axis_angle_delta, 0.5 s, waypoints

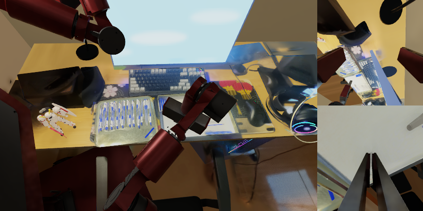R 491 11 17, 3 3 -100, 53 -85 -1, 3. L 295 460 262, 1 1 -100, 66 75 1, 92. Camera 274 -154 614, 27 43 -86, 88 -47 4

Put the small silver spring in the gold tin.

right position: -0.1 -0.1 1.2; gripper: 0.0
left position: -0.1 0.2 0.0; rotation: 0.99 0.09 0.06 0.1; gripper: 9.1
